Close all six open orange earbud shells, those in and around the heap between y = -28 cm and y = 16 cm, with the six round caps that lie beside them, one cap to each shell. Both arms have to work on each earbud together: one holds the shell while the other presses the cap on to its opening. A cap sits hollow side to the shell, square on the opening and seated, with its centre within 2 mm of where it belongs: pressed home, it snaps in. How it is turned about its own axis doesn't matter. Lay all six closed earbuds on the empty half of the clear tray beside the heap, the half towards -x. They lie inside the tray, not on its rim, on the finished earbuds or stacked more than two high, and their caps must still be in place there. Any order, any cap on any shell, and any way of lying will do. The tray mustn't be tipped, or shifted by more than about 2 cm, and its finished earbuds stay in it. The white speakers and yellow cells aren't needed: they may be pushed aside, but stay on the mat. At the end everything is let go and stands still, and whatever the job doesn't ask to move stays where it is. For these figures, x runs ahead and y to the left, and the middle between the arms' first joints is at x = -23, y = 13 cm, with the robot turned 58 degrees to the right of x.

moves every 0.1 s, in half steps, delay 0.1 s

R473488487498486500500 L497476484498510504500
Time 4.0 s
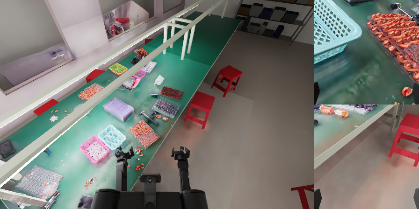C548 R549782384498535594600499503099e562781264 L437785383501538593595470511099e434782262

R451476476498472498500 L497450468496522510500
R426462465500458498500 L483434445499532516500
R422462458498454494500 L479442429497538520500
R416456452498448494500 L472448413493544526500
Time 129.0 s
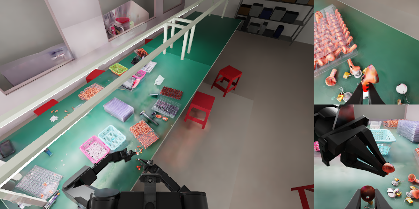C548 R466784358417498555555500583014e569778286 L459788373579548538528526408006e371738303

R483488525 L481500485486470463500e499530438
R481486521 L486496491491474470500e502526450
R483486521 L494496492493478476500
R485488519 L510492492497492486500
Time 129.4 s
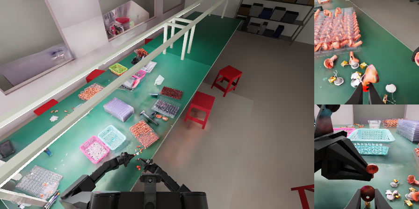C548 R465785360417498556556500583014e568778288 L455790369580531552553506415006e371743291

R485490519 L514486495502498494500
R485488517 L510482502
R489488517 L506484502
R491488514 L502488502
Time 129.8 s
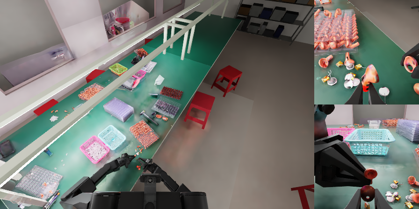C548 R465785361417498556556500583014e567778288 L457790367580528554556501417006e371745289

R491488514 L500488502
R491488514 L500488502
R491488514 L502488502
R492490510 L500492502
R496496506 L500496502
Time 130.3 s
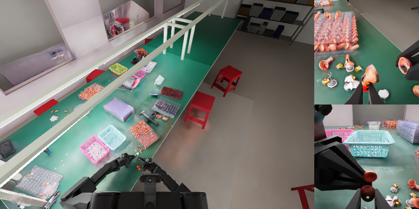C548 R464784362417497556556500583014e566778289 L457789367580527554556501417006e371745289

hold
hold
R500496502
R500496502
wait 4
R496500504
R492500508
R492502508
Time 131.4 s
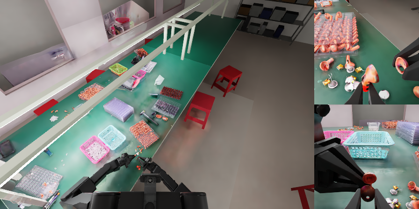C548 R463783363417497556556501583014e565778290 L457789368580527554556501417006e371745289

R494506506
R492508508
R494506506
R496504502
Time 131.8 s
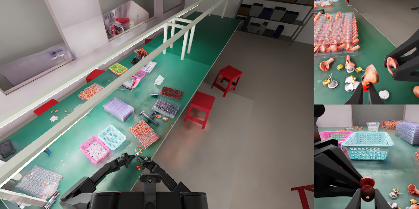C548 R461783365417497556556501583014e564778291 L457789368580527554556501417006e371745289

R500506498
R502506498
R502508498
R502506498
R500506498
R500504498
R500504498
R500504498
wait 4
R498502500
R494502502
R492502504
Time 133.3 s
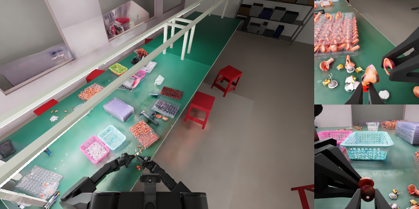C548 R461784365417497556556501583014e563778292 L457789368580527554556501417006e371745289

R490498506
R490492506
R490490506
R490492506
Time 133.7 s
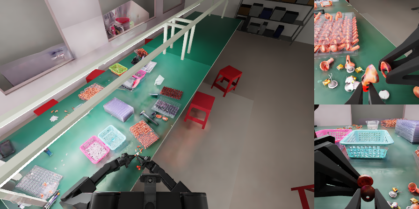C548 R461785366417498556556501583014e562778292 L457789368580527554556501417006e371745289

R490494506
R490494506
R490496506
R488496507
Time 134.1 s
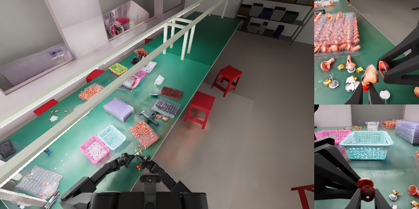C548 R460784366418497556556502583014e562778293 L457789368579527555556501417006e371745289

R486496507
R486496507
R486496509
R488496507
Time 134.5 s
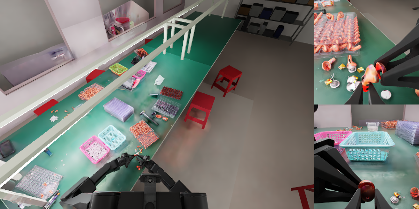C548 R459784367417497556556502583014e561778293 L456789368579527555557502418006e371745289

R490496504
R492496504
R494496504
R494498504
R494498504
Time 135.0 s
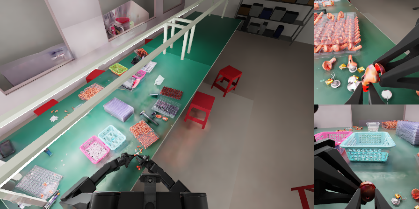C548 R458784367417497556556502583014e560778294 L456789368579527555557502418006e371745289

R496498504
R498498502
hold
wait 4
R498498500498502500515
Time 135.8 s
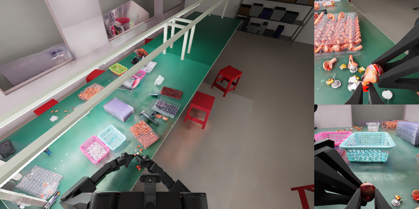C548 R458784367417497556556502583014e560778294 L456789368579527555557502418006e371745289

R498498500498502500515
R498496498500500500509
R494496492 L502498498
R494496492 L502498498
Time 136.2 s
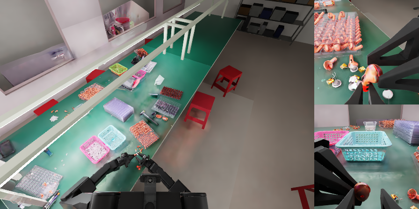C548 R458784369419498558558502581027e560778294 L456789369579527555557502418006e371745289

R496496494
R513498483 L494498502
R531498471 L488498509
R535498472 L496496534490496510500
R535506480 L501496564481490525500
R538518492 L522476593481488531500
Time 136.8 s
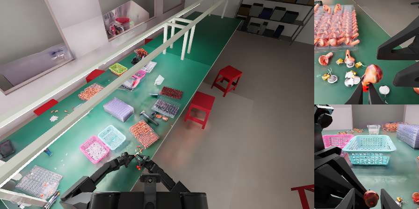C548 R459781365417495556556502583027e561779292 L456790370577536552557498418006e372745292

R538520490 L541468598477486533500
R532520493 L553472604472486535500
R528520495 L557476610468486540500
R526518499 L552486620468482542500
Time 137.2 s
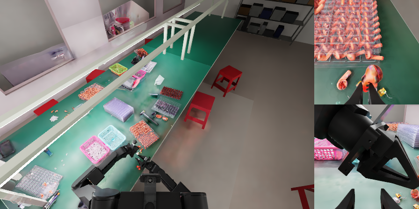C548 R460781363417495556556501583027e563778291 L463787384562562548563497422006e379747306

R524518499 L543498618466480540500e614486633
R524520499 L531510601468482536500e607478611
R524518499 L520516591471482531500
R520516497 L503520572477484529500
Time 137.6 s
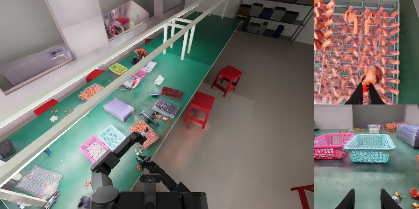C548 R461782363417496556556501583027e564778291 L477784404537587533570497428006e402744333

R512508499 L495520562481484525500
R506500502 L486530539489488517500
R504500504 L479538523496490508500
L472540511498492506500
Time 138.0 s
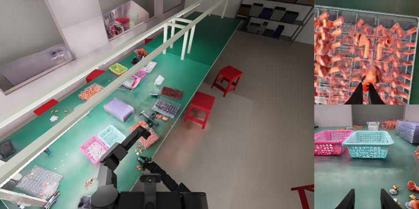C548 R463784363417497556556501583027e565778290 L481786413526593526573498432006e414739343

L472538507496492506500
L474536503496492506500
L478534503496494504500
L482530499496494504500
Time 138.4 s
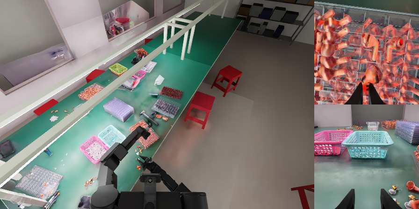C548 R463784363417497556556501583027e565778290 L480789414525593527574500433006e414739343

L480528497494494504500
L484524497496496504500
L482524499496494504500
L482522499496494504500
L482522499496494504500
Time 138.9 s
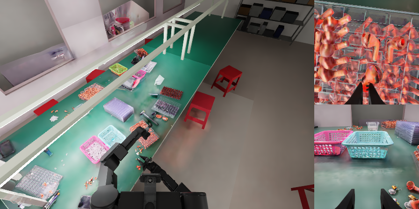C548 R463784363418497556556501583027e565778290 L479790414525593527574499433006e414740343

L486518499496496504500
L492510500
L496504500
hold
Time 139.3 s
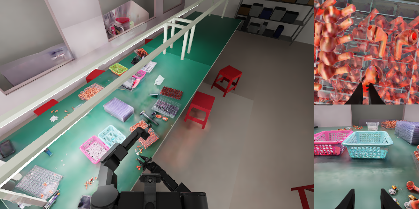C548 R463783363418497556556501583027e565778290 L477792414523594526575500434006e414740343

hold
hold
L500500500500500500523
L500500500500500500523
L500500500500500500515
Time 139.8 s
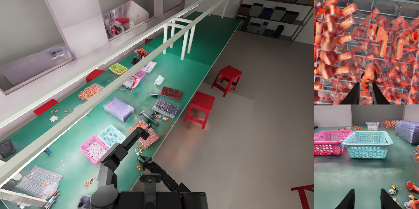C548 R463783363418497556556501583027e565778290 L477792414523594526575500434019e414740343

hold
hold
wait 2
L500480498
L498458496
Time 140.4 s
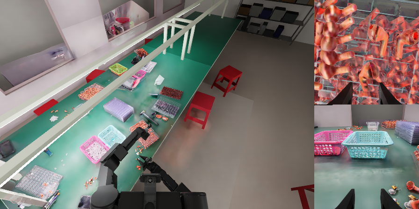C548 R463783363418497556556501583027e565778290 L477792414522594525576500435027e414740342

R506498502 L493450478504512494500
R512496503 L484452463508524490500
R516496505 L457474438507532486500
R516490507 L450498416505540484500
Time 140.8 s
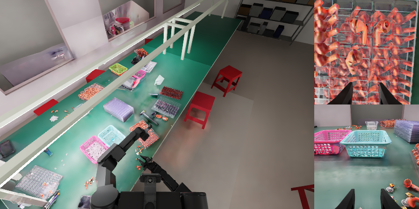C548 R465784363418498557557502582027e566778290 L478786409526593524569500428027e410740341

R512488505 L451506394505548484500
R512486505 L453502386509554482500
R512488505 L451498382509558480500
R510488506 L446502380507556482500
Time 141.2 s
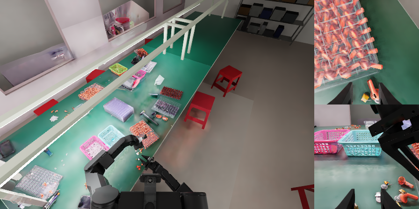C548 R468784364418498557557502582027e569777290 L469788387547587514534497406027e391740328

R506490504 L449506384505554484500
R500492502 L453508384505554484500
R498492502 L460506404505544486500
R498492502 L462502422506536490500
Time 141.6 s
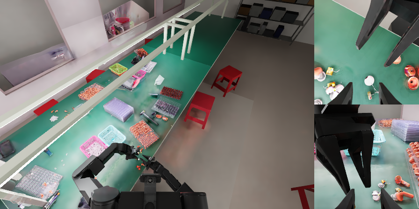C548 R469784364418498557557502582027e570777289 L461790363561579495493499400027e379737317

R498492502 L473492443506528490500
R498492502 L478490457506522492500
R498492502 L491500472504512496500
R498494502 L503506486
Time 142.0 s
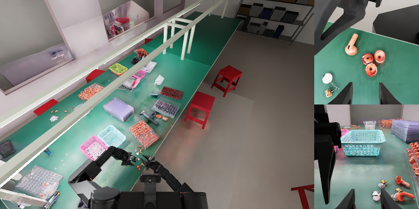C548 R469783364418498557557502582027e570777289 L458792352563576485474502404027e376737312

R498494502 L510508496
R498496502 L512506497
R498496502 L516502501
R498496502 L512500501e502496508
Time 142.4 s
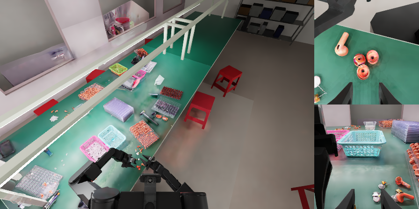C548 R469783364418498557557502582027e570777290 L458795349563576483472502404027e376739310

L506498504e498492508
L498496500
L496488510
L496488510
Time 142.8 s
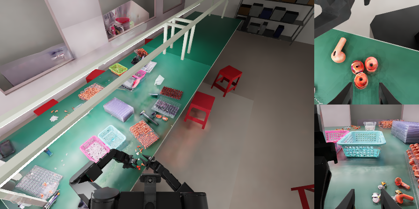C548 R469783365418498557557502582027e570777290 L460796348564575483473501404027e377740311

L496488510
L496488510
L496488510
L496492506
L496496502
L496498502
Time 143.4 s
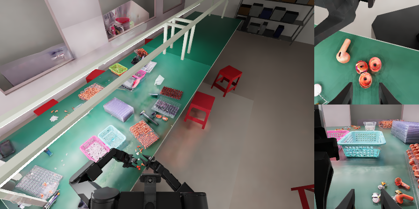C548 R469783365418498557557502582027e570777290 L460795349564575484473503404027e377739311

hold
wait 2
L506504500500504498500
L512506499500508498500
L516508501
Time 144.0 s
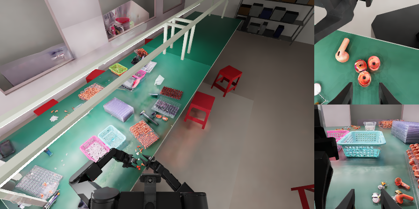C548 R469783365418498557557502582027e570777290 L460795349564575483471503404027e377739311

L522510503
L520514499e511504514
L514516497e509500514
L508518496
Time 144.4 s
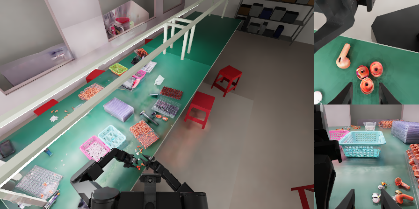C548 R469783365418498557557502582027e570777290 L462796349564575483469504405027e378740313

L506516500
L506514500
L508510498
L510508496
